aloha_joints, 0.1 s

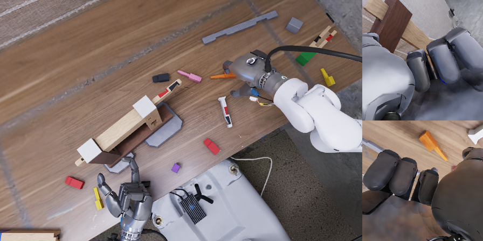R joints -30 -70 -58 -131 -35 -51 28, 525 -274 91, 11 11 -99, -91 40 -6, 54, tips -26 -132 239, -25 -194 239, -4 -138 138, 19 -142 130, 32 -145 124. L joints 74 19 5 -85 -154 53 12, 483 155 149, 86 8 50, 8 -100 3, 62, tips -56 133 232, -54 203 232, -18 138 131, 4 142 127, 22 145 123. Camera 386 2 768, 18 -11 -98, -54 -84 0
[1.296, 0.336, 0.080, -1.477, -2.681, 0.926, 0.202, 0.66, -0.056, 0.133, 0.232, -0.054, 0.203, 0.232, -0.018, 0.138, 0.131, 0.004, 0.142, 0.127, 0.022, 0.145, 0.123, -0.522, -1.228, -1.019, -2.282, -0.616, -0.887, 0.493, 0.56, -0.026, -0.132, 0.239, -0.025, -0.194, 0.239, -0.004, -0.138, 0.138, 0.019, -0.142, 0.130, 0.032, -0.145, 0.124]

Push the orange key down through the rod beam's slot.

[1.296, 0.336, 0.080, -1.477, -2.681, 0.926, 0.202, 0.68, -0.056, 0.133, 0.232, -0.054, 0.203, 0.232, -0.018, 0.138, 0.131, 0.004, 0.142, 0.127, 0.022, 0.145, 0.123, -0.562, -1.205, -0.933, -2.247, -0.560, -0.900, 0.499, 0.55, -0.026, -0.132, 0.239, -0.025, -0.194, 0.239, -0.004, -0.138, 0.138, 0.019, -0.142, 0.130, 0.032, -0.145, 0.124]
